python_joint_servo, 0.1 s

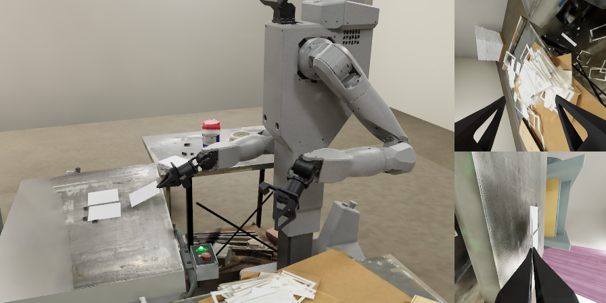R joints 1 -2 27 96 87 -26 25, 606 2 138, 92 6 -39, 39 -5 92, 1. L joints -38 17 27 -128 -52 33 39, 344 519 196, 66 44 -61, -36 -53 -77, 89. Torso joints -240. Base. Camera 946 1769 932, -31 -89 -34, -94 33 0
right.servo_j([0.017, -0.034, 0.477, 1.667, 1.511, -0.448, 0.441])
right.gripper.move(0.001)
left.servo_j([-0.670, 0.288, 0.470, -2.240, -0.915, 0.579, 0.677])
left.gripper.move(0.089)
torso.move(-0.240)
base.move(0.000, 0.000, 0.000)

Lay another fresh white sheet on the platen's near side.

right.servo_j([-0.002, -0.040, 0.506, 1.656, 1.498, -0.462, 0.436])
right.gripper.move(0.000)
left.gripper.move(0.090)
